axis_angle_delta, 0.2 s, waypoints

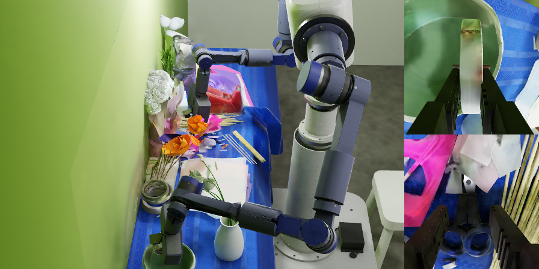R 384 -184 28, 12 4 -99, 31 -95 0, 29. L 410 506 126, 16 -40 -90, 15 -89 42, 12. Camera 221 1793 1552, 5 -78 -62, -100 -7 0

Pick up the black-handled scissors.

right position: 0.1 0.1 -0.9; rotation: 0.77 -0.14 0.62 0.2; gripper: 3.0
left position: -0.1 0.5 -2.4; rotation: -1.00 0.06 -0.01 13.2; gripper: 0.0
